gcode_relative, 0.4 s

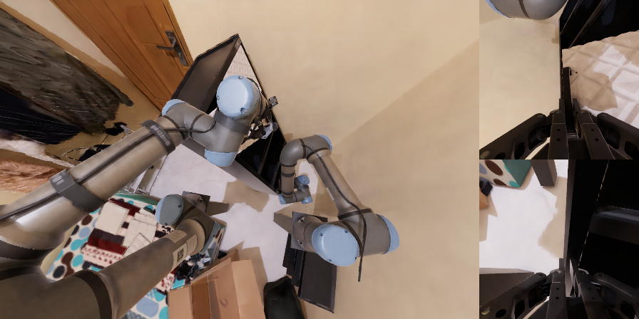R 236 -208 352, -24 47 -85, 97 18 -18, 11. L 431 -3 1150, 56 -14 -81, -33 86 -38, 13. Camera 71 -20 1598, 31 15 -94, 18 -98 -10

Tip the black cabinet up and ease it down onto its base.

T1 G91 G1 X-1.9 Y-5.8 Z-5.5 A0.1 B-0.5 C0.5 S10.2
T2 G91 G1 X3.5 Y-22.2 Z-2.0 A1.5 B0.9 C1.9 S0.0
